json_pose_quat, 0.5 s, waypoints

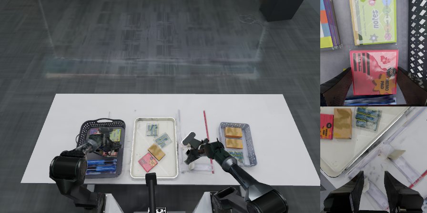R 220 -171 117, 28 26 -92, 70 -71 1, 37. L 276 272 35, 17 -1 -98, -5 -100 0, 76. Camera -84 -18 1031, 54 0 -84, -1 -100 -1
{"right": {"position": [0.220, -0.171, 0.117], "rotation": [0.070, -0.907, -0.373, -0.181], "gripper": 0.037}, "left": {"position": [0.276, 0.272, 0.035], "rotation": [0.004, 0.996, -0.023, 0.087], "gripper": 0.076}}

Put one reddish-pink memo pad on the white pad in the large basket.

{"right": {"rotation": [0.069, -0.907, -0.373, -0.181], "gripper": 0.038}, "left": {"position": [0.271, 0.272, 0.026], "rotation": [0.003, 0.996, -0.021, 0.081], "gripper": 0.069}}
